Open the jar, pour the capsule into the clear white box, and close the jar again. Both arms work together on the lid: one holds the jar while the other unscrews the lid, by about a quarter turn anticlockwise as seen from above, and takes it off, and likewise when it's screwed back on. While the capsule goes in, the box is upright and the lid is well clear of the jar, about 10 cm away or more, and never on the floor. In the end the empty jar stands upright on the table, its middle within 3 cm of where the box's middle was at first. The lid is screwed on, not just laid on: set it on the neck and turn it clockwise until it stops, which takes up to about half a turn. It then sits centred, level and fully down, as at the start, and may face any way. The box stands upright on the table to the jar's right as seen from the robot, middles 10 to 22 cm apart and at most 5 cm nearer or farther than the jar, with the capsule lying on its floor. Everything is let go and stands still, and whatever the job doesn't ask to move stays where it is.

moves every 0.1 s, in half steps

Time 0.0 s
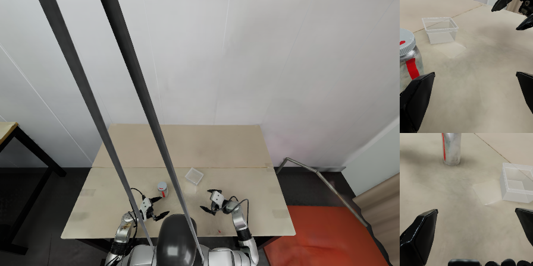C549 R513735341420541543544492589085e560723277 L464734333583525550554488417086e422726264

L475506509507488498500
L454510517515478497500
L437514530520472497500
L440512535518474499500
L452512529513480500500
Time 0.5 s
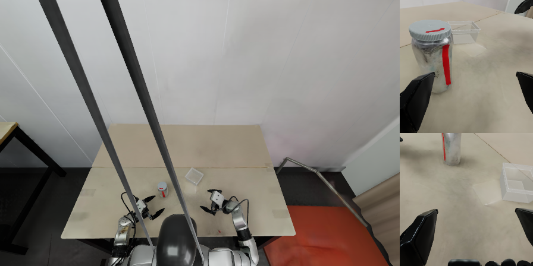C549 R513735341420541543544492589085e560723277 L455737338574518565567493426086e425729261

L462510526513484500500
L472506524510488500500
L476506522508490499500
L481504518507492500500
L483504515506492499500
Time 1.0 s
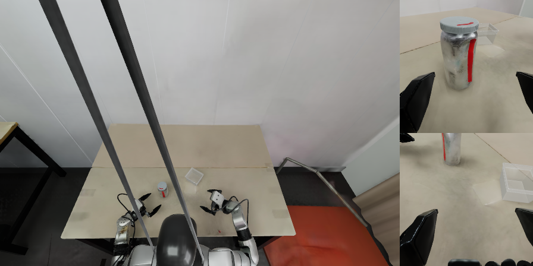C549 R513735341420541543544492589085e560723277 L450739342569514571572496431086e427731263

L486502512504494501500
L486500512506494499500
L487500513506494499500
L489500511506494499500
L492498507
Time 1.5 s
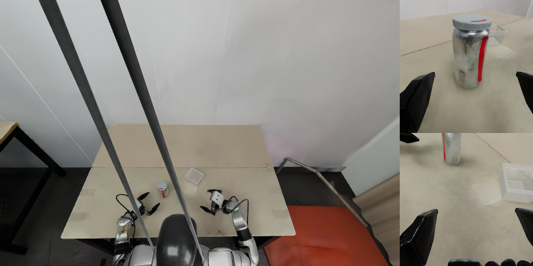C549 R513735341420541543544492589085e560723277 L447740344565511575576498435086e429732264

L496496505
L499496502
L500496503
L500496503
L499496502
L502496501
L502496501
L502494501
L502494501
L502494501
L502494501
L502494501
L502494501
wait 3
L517504523
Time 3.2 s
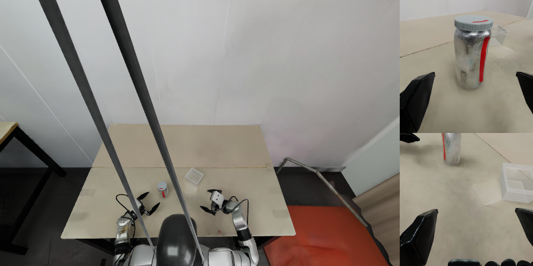C549 R513735341420541543544492589085e560723277 L447740345565511575576499435086e429733265

L536512545
L534520541
L536526535
L538520539
L539516541
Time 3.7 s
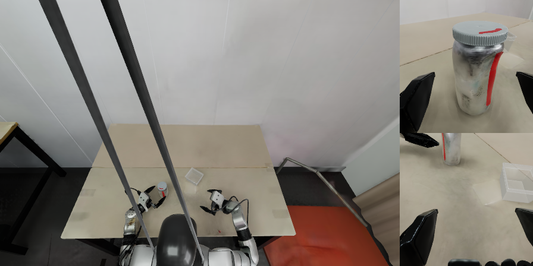C549 R513735341420541543544492589085e560723277 L454741355565509576576499435086e432735273

L534516534
L527516524
L524514518
L515510509
L511506506
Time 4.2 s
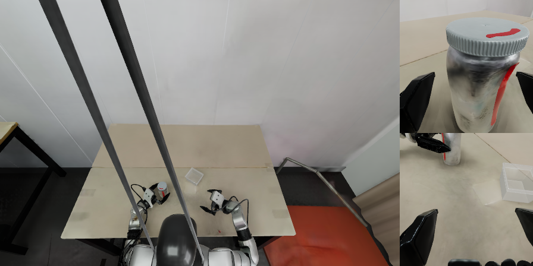C549 R513735341420541543544492589085e560723277 L458743360565511576576499435086e434735277

L507502500499502502460
L507502500499502502460
L507502500499502502460
L507500500500502500460
L507500500500502500460
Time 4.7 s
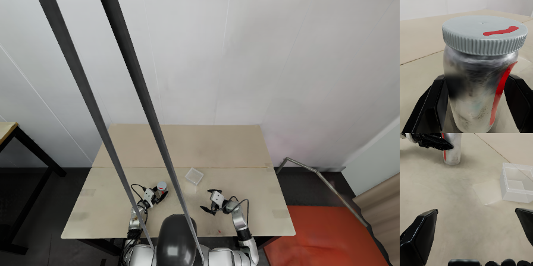C549 R513735341420541543544492589085e560723277 L458743360564511576576498435052e434735278

L507500500500502500460
L507500500500502500460
R494486505509496492500 L513472503507502508490
R489472511518492486500 L521444506511500516490
R483464515524488478480 L530438510520500526490
R483464515524488478480 L536448512526498532490
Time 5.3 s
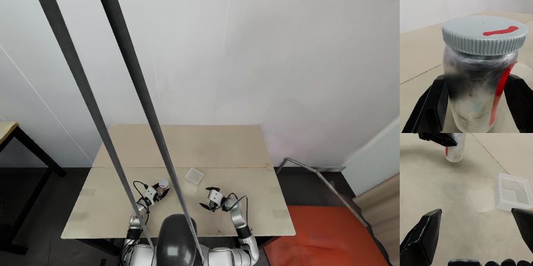C549 R511730343421543544538479590072e560721280 L461736361563512577576511436052e433735278

R483466515524488478489 L537468514528496536490
R485466516524488478500 L536478515528496539490
R484466518526488477500 L538486517529496538490
R481466518526486477500 L538488517529496538490
R480470520526488477500 L537492514529496538490
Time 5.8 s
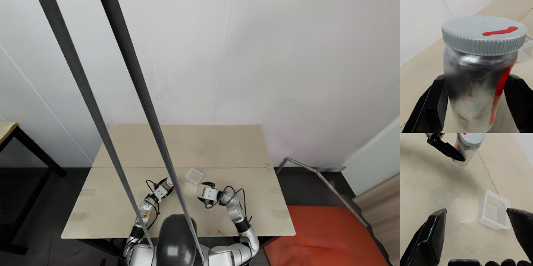C549 R507722347424547545524457587066e561716288 L468732365556514582571543444052e434734281

R479472521524488476500 L540492513529496538490
R471480528524490476500 L540494513530496536490
R466486532523490477500 L540496513529498535490
R476496524514494485500 L528498509520498526490
R479506521509498492500 L522502507516498522490
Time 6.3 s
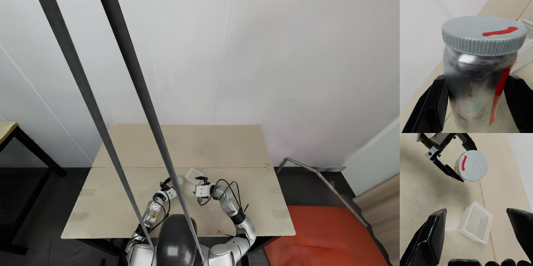C549 R500718352427551546510442581066e558712296 L475732367551511585558568456052e435734284

R480512520505500496500 L521500509515498519490
R479510521 L521498509515498519490
R483508519 L518500506513498515490
R489504514 L512500504509498512490
R490502513 L512498507509498512490
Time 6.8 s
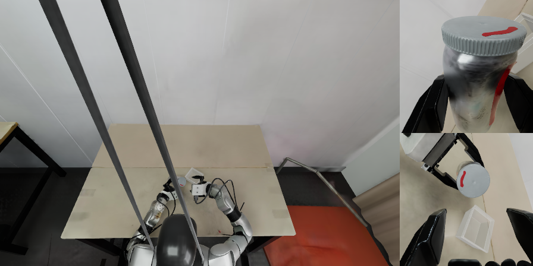C549 R496721355427551546509441580066e555713299 L478732368548510587551578463052e436734286

R490502513 L515496507510498513490
R489502514 L517498508512498514490
R489502514 L517500508513498515490
R490500513 L517498508513500515490
R493498509 L514496505508500509490
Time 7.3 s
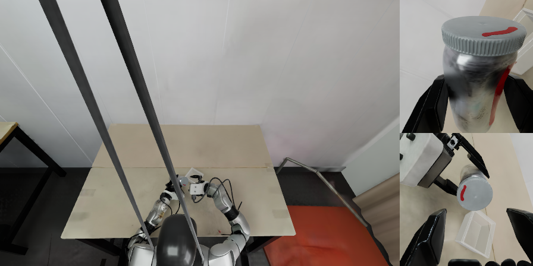C549 R494722356427551546509441580066e553714300 L481732370546508588543585470052e437734287

R497494508 L509496502505500504490
R498492506 L504496501
R499492504 L503496502
R499492504 L504496501
R499492504 L504496501
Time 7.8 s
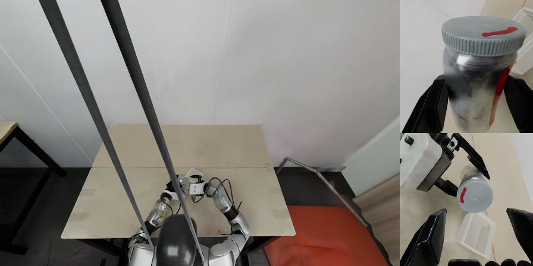C549 R494723357427551546509441580066e553714300 L481733370546508589542586471052e438734288

R499492504 L504496501
R499492504 L504494501
R499492504 L504496501
R499494504 L504496501
R500496503 L504494501
L504496501
L504496501
L504496501
L504496501
L506496499
L504496501
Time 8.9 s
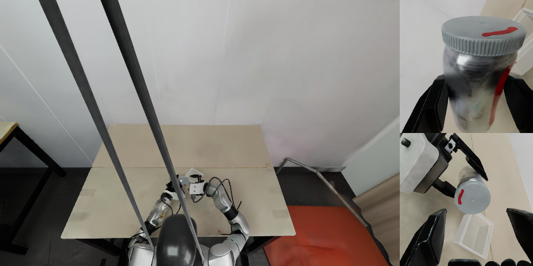C549 R494722357427551546509440580066e553714300 L481733370546507589542586471052e438734288

L504496501
L503496500
L502496501
L502496501
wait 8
R494508505
R486518512501500498500 L500502500
R487518510
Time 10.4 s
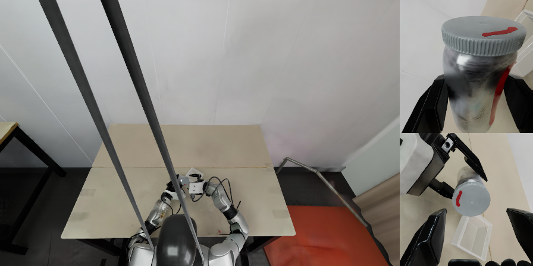C549 R493722358427550548510439579066e552714301 L481732370546507588542586471052e438734288

R487520507
R485518506
R485516506
R486516505
R486514505
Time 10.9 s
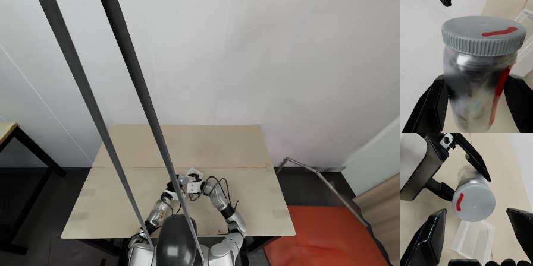C549 R490726361428550548510439579066e550715302 L481732370546507588542586472052e438734288

R486512505
R488510503
R485512503
R487508500
R493506500
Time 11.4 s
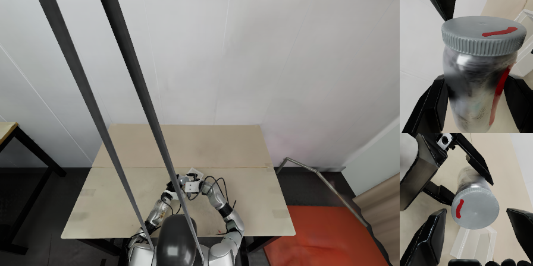C549 R488727362428550548510439579066e548715303 L481732370546507588542586472052e438734288

R495504496
R495504496
R495502496
R495502496
R495502496
R495502496
R495502496
R495502496
R495502496
R497502498
hold
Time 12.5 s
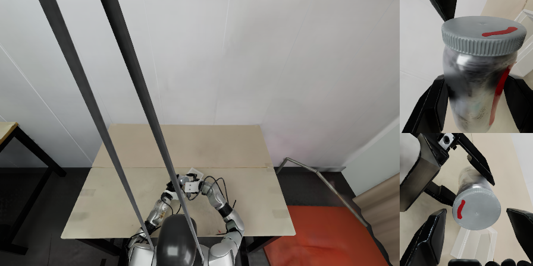C549 R488727362428551547509439579066e548715303 L481732370546507588542586472052e438734288

hold
R497500498
R495500496
R495500496498498499460
R498500499498500499460
R500502497498500499460
R501502498500500500460
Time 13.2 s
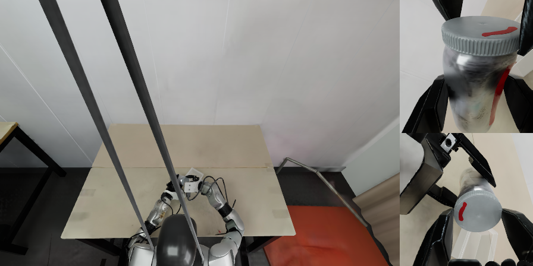C549 R488727361428551547509440579049e548715303 L481732370546507588542586472052e438734288

R500500500500500500460
R498500499500500500460
R501502498519488489490
R501502498536474477490
R500502500558458461490
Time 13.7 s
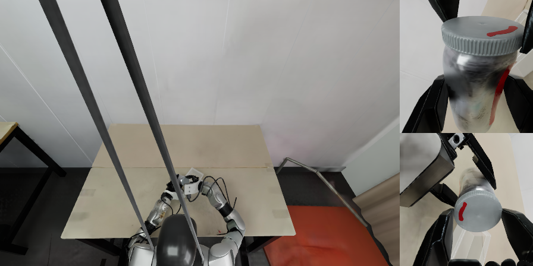C549 R488727361428551547496430571049e549714304 L481732370546506589542586472052e438734288

R498502499571450454490
R500502497580444448490
R500500497584440446490
R498500499586438445490
R498500499588438444490
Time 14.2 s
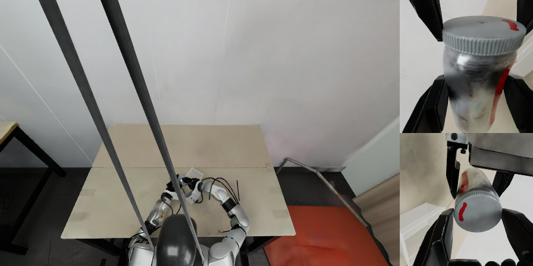C549 R488727362428552547444417506049e551707306 L481732370546506589542586472051e438734288

R500502497579442450490
R500502497571446454490
R500500497542466472490
R500502497520484487490
hold
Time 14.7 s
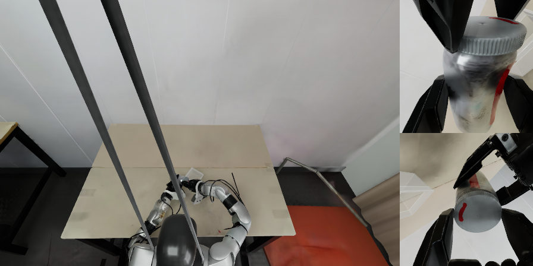C549 R488728361428552546431440461049e552702307 L481732370546507588542586471051e438734288

R498496499
R497498498
hold
R497496498
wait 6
R501496496
R505494494
R510490490
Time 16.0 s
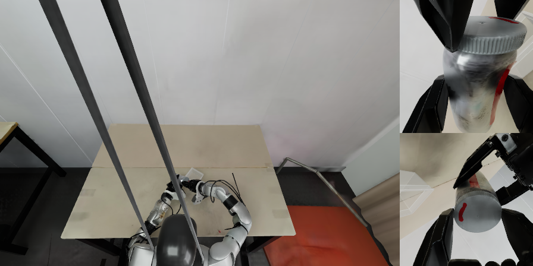C549 R488727361428552547431440460049e553702306 L482732370547506588542586471051e438734288

R515486487 L496500502
R533474477 L497502520499496517490
R550464471 L499502540500494533490
R565458474 L500506553501490544490
R564456476 L496514555499488547490
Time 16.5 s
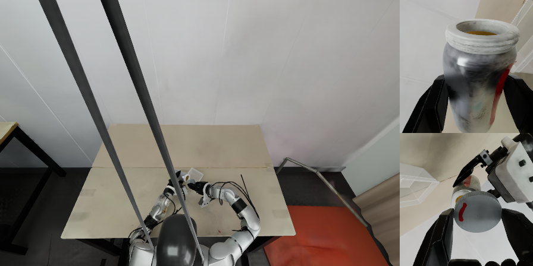C549 R498721355427552546431440459049e560697300 L483732376543514589527593473051e439731295

R572458485 L496514555499488547490
R574460489 L497512553500488546490
R570466494 L498512552500490546490
R568470497 L497510550502490547490
R558474500 L497506546505492546490
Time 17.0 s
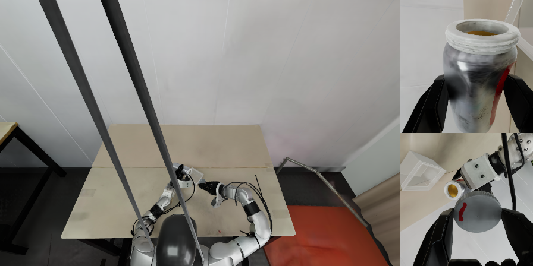C549 R511713351426551544433438459049e565691293 L484733387531525592496597475051e444725305

R556480503 L498504542506494548490
R538488507501506498490 L502500527510500546490
R527494508501506496490 L505496516513504545490
R515496509502506497490 L511490509517510543490
R515498509502506497490 L511482509520510543490
